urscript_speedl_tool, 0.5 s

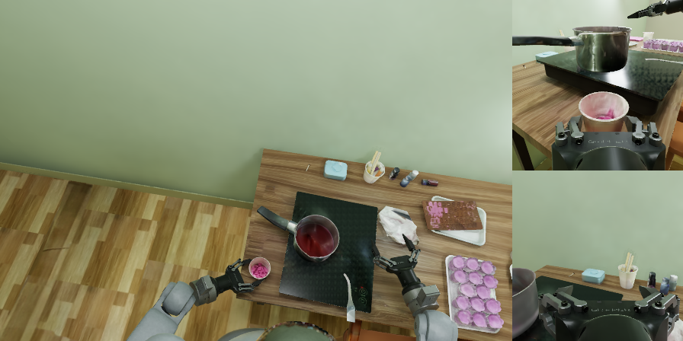R 426 1109 355, -18 25 95, 98 1 18, 102. L 26 1242 280, 84 37 39, 42 0 -91, 66. Camera 1288, 1 88 47, 100 -1 0

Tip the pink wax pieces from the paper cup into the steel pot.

speedl(in_tool([0.000, 0.000, 0.000, 0.00, 0.00, 0.00]), a=5) # right
rq_move(0) # right
speedl(in_tool([0.122, 0.000, -0.047, 0.00, 0.00, 0.00]), a=5) # left
rq_move(96) # left
